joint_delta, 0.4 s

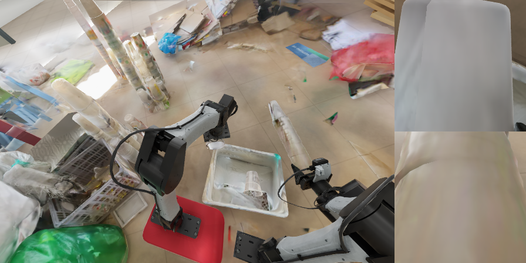R joints -41 120 35 37 -62 -45, 350 -275 242, 81 46 -36, 50 -87 0, 65. L joints -16 111 81 -54 -10 -41, 374 98 302, 14 15 -98, 44 -90 -7, 63. Camera 57 -28 948, 43 29 -86, 29 -94 -17

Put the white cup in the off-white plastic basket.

R488522551511545561460 L433431412537533512496
